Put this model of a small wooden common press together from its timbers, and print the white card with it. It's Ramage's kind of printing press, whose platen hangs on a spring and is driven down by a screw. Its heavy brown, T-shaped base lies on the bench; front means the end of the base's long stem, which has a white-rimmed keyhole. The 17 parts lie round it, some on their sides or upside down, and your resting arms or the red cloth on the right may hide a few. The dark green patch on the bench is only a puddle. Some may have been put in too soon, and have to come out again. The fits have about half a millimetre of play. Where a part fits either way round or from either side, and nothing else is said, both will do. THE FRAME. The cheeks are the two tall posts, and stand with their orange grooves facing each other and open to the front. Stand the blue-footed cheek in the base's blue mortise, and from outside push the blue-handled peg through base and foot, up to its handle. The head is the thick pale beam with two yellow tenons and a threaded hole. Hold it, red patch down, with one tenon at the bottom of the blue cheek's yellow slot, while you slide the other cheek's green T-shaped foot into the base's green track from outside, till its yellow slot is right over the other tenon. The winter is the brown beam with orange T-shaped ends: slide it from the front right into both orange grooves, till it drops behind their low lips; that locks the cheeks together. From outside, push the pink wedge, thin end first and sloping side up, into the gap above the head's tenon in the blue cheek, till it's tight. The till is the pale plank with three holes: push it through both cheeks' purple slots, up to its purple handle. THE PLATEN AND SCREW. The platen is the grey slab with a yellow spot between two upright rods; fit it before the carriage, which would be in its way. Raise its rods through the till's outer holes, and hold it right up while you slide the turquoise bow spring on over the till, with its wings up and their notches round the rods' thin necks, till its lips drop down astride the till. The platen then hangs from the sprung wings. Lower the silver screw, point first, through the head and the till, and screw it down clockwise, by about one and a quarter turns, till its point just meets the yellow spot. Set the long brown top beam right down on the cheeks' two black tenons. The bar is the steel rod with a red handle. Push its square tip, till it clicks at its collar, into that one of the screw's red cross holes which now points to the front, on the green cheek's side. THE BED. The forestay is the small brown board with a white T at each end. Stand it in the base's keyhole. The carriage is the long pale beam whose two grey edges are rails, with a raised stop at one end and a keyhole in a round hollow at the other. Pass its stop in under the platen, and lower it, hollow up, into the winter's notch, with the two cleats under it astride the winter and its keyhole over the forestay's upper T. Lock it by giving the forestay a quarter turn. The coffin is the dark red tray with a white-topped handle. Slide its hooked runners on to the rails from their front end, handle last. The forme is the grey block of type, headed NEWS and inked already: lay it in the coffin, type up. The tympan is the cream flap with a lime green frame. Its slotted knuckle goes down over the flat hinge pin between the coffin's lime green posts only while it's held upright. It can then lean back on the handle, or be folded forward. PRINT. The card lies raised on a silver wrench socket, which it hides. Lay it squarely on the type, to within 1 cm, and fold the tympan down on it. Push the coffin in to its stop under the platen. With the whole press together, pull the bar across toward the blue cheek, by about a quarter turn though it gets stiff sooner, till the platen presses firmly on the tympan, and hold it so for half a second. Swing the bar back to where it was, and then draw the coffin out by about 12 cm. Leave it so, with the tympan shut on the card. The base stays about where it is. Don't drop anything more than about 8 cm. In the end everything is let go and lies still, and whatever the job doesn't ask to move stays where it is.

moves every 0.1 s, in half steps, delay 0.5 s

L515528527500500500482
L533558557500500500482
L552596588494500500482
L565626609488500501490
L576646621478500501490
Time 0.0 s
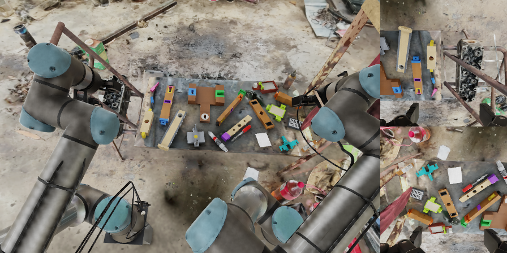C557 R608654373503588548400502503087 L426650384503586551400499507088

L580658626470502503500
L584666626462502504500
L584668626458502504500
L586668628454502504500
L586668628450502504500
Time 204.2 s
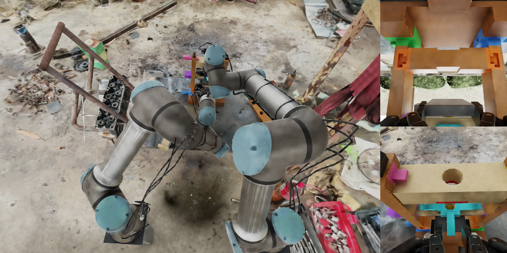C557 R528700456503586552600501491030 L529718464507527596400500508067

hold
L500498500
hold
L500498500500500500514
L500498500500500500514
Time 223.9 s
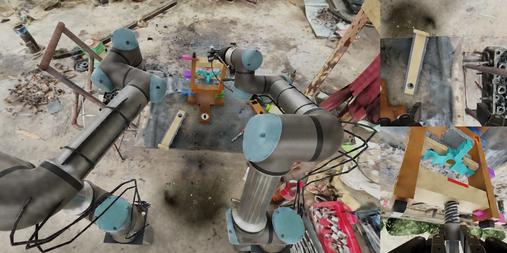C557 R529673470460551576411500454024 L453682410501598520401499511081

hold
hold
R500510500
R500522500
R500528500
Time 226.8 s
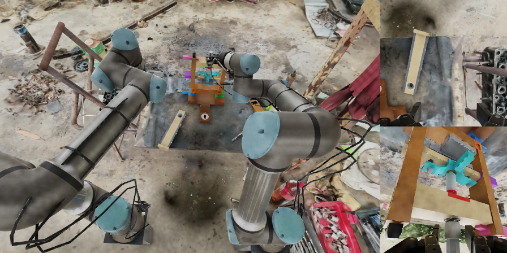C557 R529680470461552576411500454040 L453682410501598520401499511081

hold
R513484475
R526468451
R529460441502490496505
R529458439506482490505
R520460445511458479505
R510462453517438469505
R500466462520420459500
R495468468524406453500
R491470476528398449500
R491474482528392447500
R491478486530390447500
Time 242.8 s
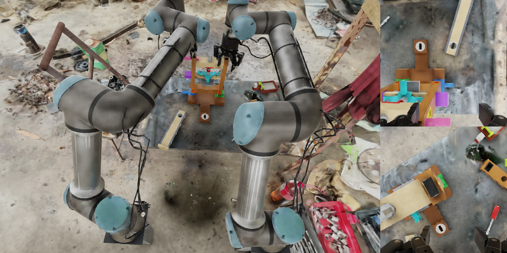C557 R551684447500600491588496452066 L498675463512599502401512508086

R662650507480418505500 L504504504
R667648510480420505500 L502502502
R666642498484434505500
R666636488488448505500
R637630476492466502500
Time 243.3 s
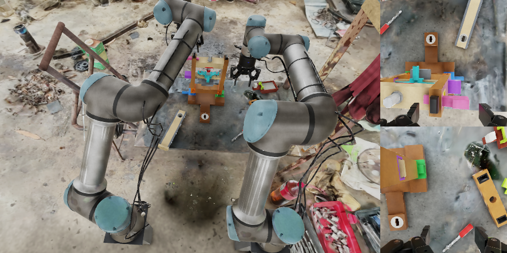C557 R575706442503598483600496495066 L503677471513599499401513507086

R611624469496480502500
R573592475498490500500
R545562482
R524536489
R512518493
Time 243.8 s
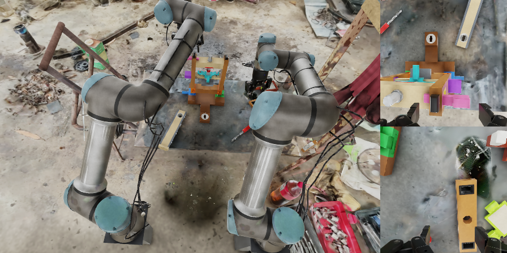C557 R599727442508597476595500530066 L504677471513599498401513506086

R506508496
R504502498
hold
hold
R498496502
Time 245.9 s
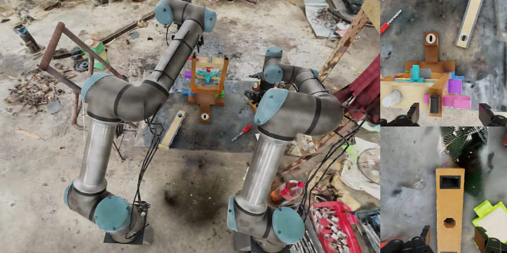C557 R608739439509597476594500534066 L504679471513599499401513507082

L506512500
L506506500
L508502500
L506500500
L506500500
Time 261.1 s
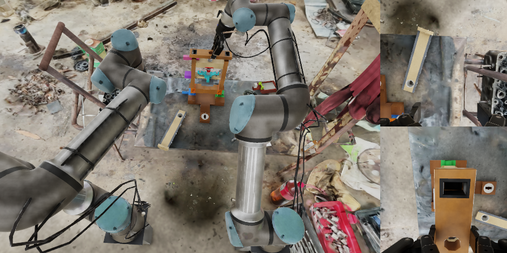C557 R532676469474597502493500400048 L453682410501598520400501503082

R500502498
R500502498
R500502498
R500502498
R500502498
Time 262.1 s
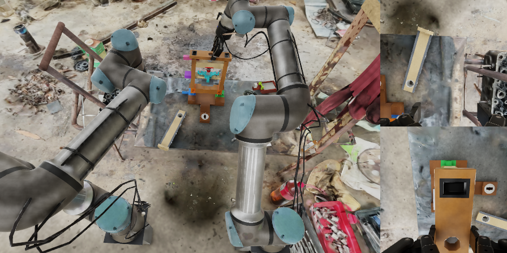C557 R532678469474597502493500400048 L453682410501598520400501503082

hold
R500498500
hold
hold
hold
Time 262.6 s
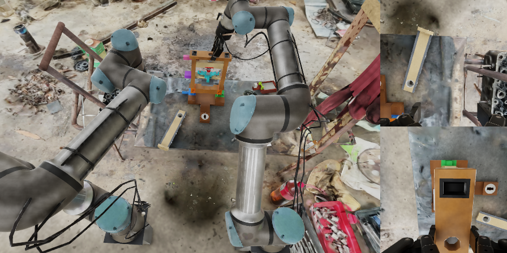C557 R532678469474597503493501400048 L453682410501598520400501503082

hold
hold
R500500500500500500516
R500500500500500500516
R500500500500500500516
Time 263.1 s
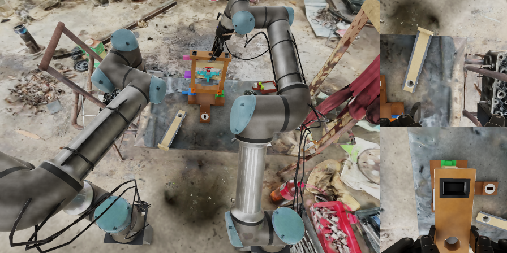C557 R532678470474597502493501400048 L453682410501598520400501503082

R500500500500500500516
R500500500500500500516
hold
hold
hold
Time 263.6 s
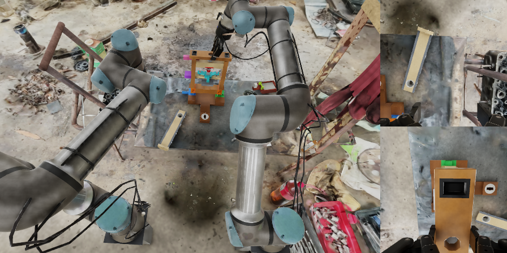C557 R532678470474597503493501400048 L453682410501598520400501503082

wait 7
R508474498500500500476
R514446497500500500476
R531438485506496496476
R545440472512494493490
R575464438523488485483
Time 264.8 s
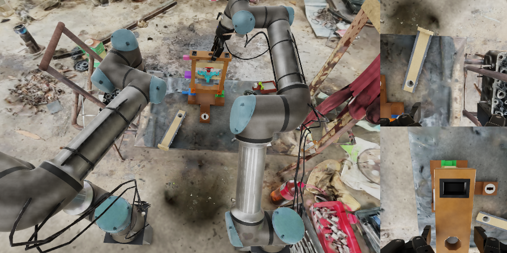C557 R532678470474597503493501400064 L453682410501598520400501503082

R600478411535482476500
R623508382539478468500
R638530362542476462500
R645550349540476458500
R649564341538478456500
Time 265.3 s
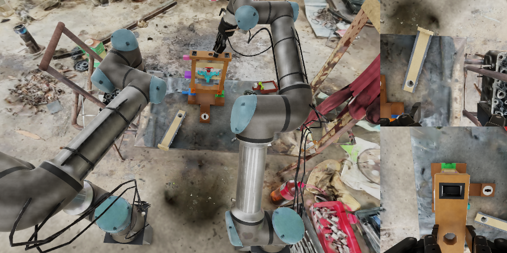C557 R536672467476597505495504400040 L453682410501598520400501503082

R649574339534480456500
R649582339530482455500
R649588341526484453500
R647590343524484453500
R647594345520486451500
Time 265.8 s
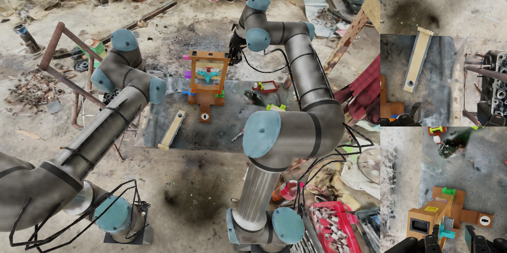C557 R555675449492597523509524403040 L453682410501598520400501503082

R645596347518488449500
R645598349514490449500
R645600349512492447500
R647602351508494448500
R647604353506496448500
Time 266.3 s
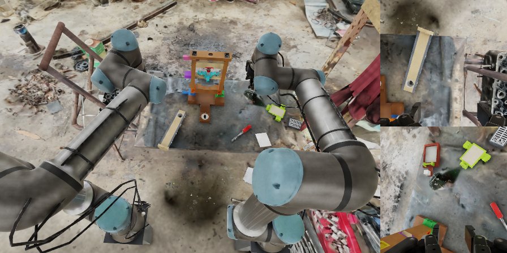C557 R578687426512592537525533409040 L453682410501598520400501503082

R650604355502496446500
R650604357500498446500
R654606361496500446500
R656606365493502444500
R658606375489506444500
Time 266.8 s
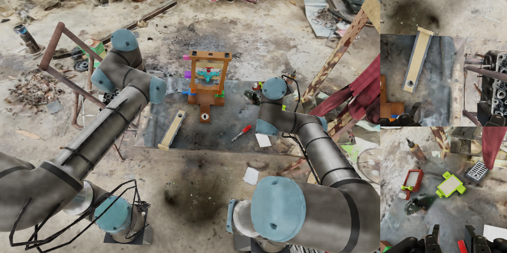C557 R600703404534583544538531413040 L453682410501598520400501503082

R661606381487508445500
R650598407486508451500
R639590430486508459500
R600564453491506470500
R565542471493504482500
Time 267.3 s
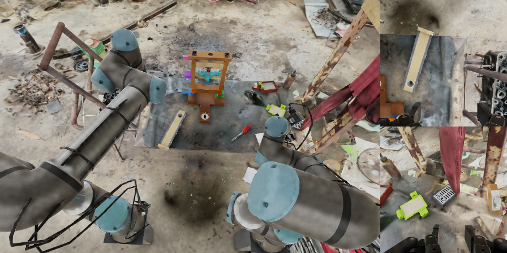C557 R624720384556571543546517413040 L453682410501598520400501503082

R533524484498502490500
R516512491
R506504496
hold
hold
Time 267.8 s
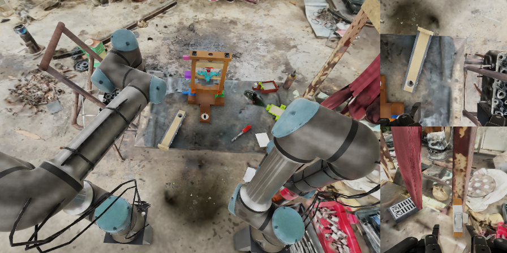C557 R644733373572559537544502410040 L453682410501598520400501503082

hold
hold
hold
R514512509498502500500
R529524517
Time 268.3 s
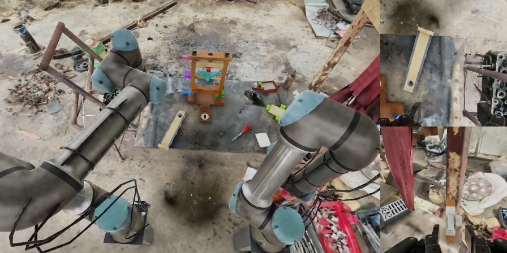C557 R647734372573558536544501410040 L453682410501598520400501503082

R545536524
R555544527
R555544527
R551540526
R543534520
R535528516
R527520513
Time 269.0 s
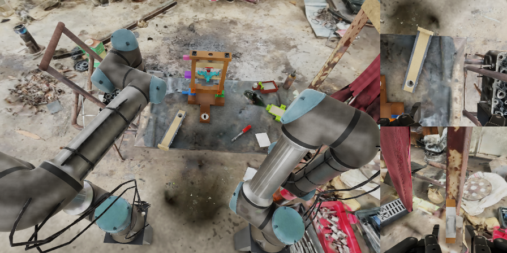C557 R650737374573558535543500410040 L453682410501598520400501503082

R520514509
R512510505
R508506504
R504504502500500498460
R502502502500500498460
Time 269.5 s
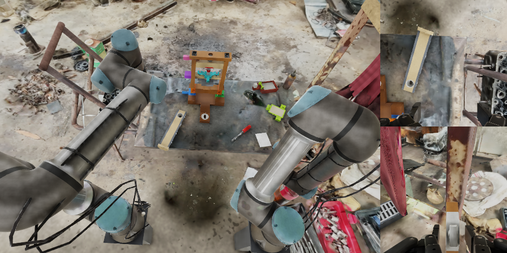C557 R657743377573558535543500410040 L453682410501598520400501503082

R502500502500500500460
hold
R500500500500500500468
R500500500500500500482
R500500500500500500482
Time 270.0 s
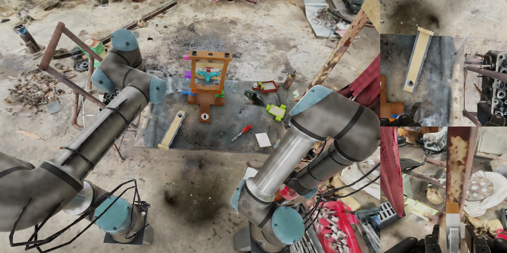C557 R658744378573558535543500410040 L453682410501598520400501503082

R500500500500500500482
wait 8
R484472491
R467446483
R441432489
R422430498
R383436521
R352444543
R323454560
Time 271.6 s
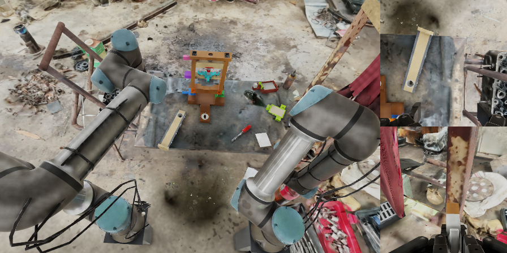C557 R657742377574558535543500410018 L453682410501598520400501503082

R303460575
R292470582
R284478584500498500490
R280484586494486504490
R276490586488474509490
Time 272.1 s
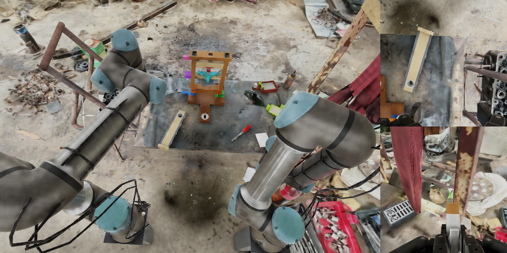C557 R641733380573558535543500410018 L453682410501598520400501503082

R274494586481458513490
R274498584475446517490
R272502585469436521490
R272502583465428524490
R272502583461420526490
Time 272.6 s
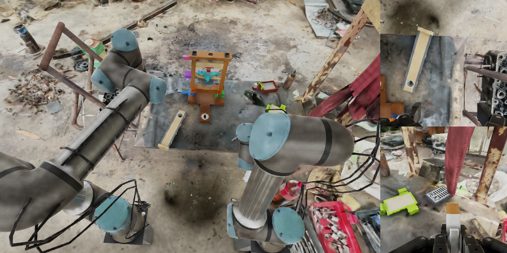C557 R610730393571560536546499411018 L453682410501598520400501503082

R270500583459414528490
R270498583457408530490
R270496583455406532490
R283494578455408532490
R297498573457412530490
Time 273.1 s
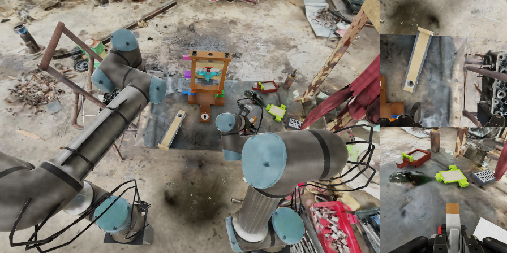C557 R576731406552573545571492430018 L453682410501598520400501503082

R337508560467434524490
R372518548479452517490
R415516532486472511490
R449514518494484504490
R472508509496492502490
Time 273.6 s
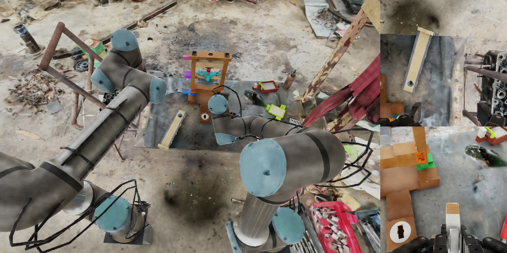C557 R542731419517589543596495473018 L453682410501598520400501503082

R486506505
R494502502
hold
hold
hold
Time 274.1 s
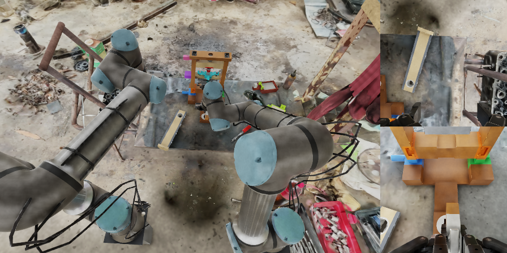C557 R527733425503593536600500493018 L453682410501598520400501503082

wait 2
R500502500
R500504500
R500506500
R500508500
R500508498498502500490
R500510498
R500510498
R500510498
R500508500498500500490
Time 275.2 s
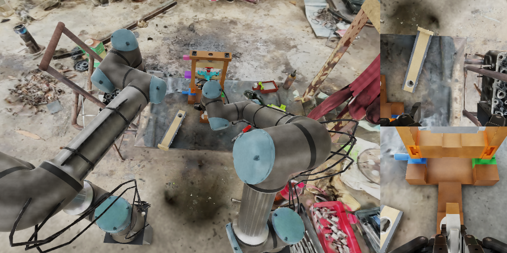C557 R526733425502593536600500494018 L453682410501598520400501503082

R500508500
R500508500
R502508500
R502508500
R502508500
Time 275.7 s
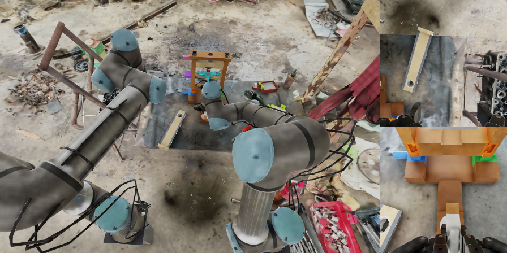C557 R526735425502594535600500493018 L453682410501598520400501503082

R502506500498500500490
R502506498
R502506498494500500490
R500504496492500500490
R500502500490500500490
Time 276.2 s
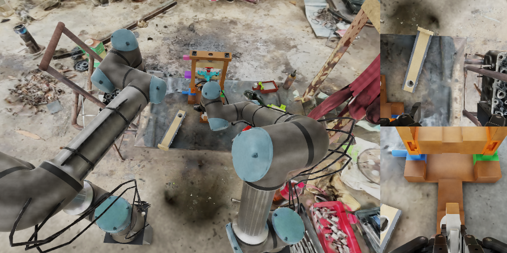C557 R526736425502594534600500493018 L453682410501598520400501503082

R500502502488500501490
R500502504486500501490
R500502504484500501490
R500502506484500501490
R500502506484500501490
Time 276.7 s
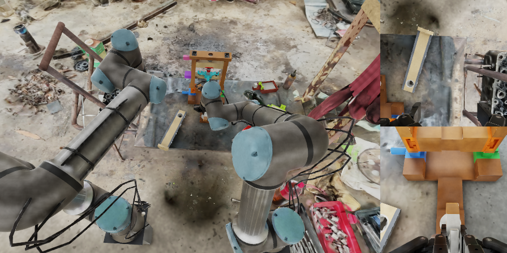C557 R526737424502595532600500493018 L453682410501598520400501503082

R500502506484500501490
R500502506484500501490
R500502506484500501490
R500502506484500501490
R502500506484500501490
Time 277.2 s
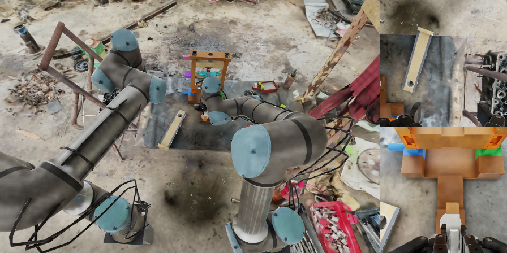C557 R526737425502597525600500494018 L453682410501598520400501503082

R502500506486500501490
R502502504488500501490
R500504504492500500490
R500506504
R500506502
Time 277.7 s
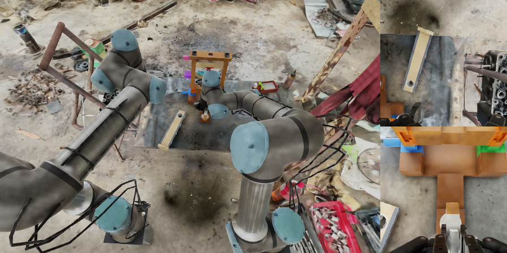C557 R526737426501599516600500494019 L453682410501598520400501503082

R500508502
R502506502
R502508502
R500508502
R500506502
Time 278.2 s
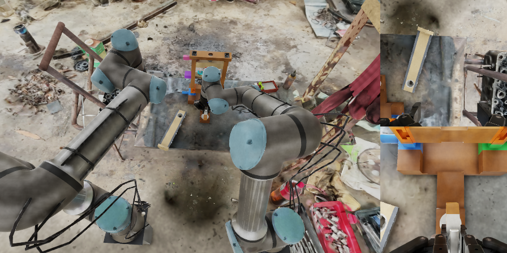C557 R526738427501599511600500494019 L453682410501598520400501503082

R500504502
hold
hold
hold
hold
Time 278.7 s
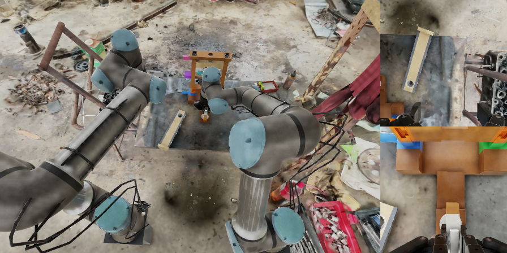C557 R526739427501599511600500494019 L453682410501598520400501503082

R502500500500502500514
R502500500500502500514
R502500500500502500514
R500500500500500500514
R500500500500500500514
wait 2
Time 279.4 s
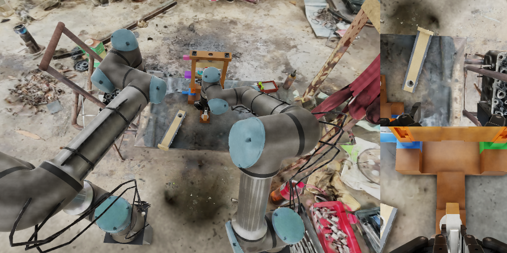C557 R526739427501599511600500493019 L453682410501598520400501503082

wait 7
R500472496
R500444492
R494420492500500500540
R486404493498502502540
R464420496490506502540
R444436499484510505540
R410468496470520507539
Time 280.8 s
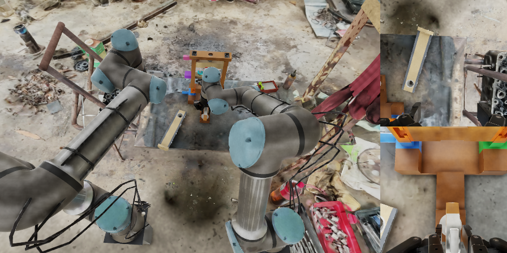C557 R526738427501599511600499493032 L453682410501598520400501503082

R379498492458526510522
R355528475445534515507
R336548459433540515506
R336550449433540515500
R339548443435538515500
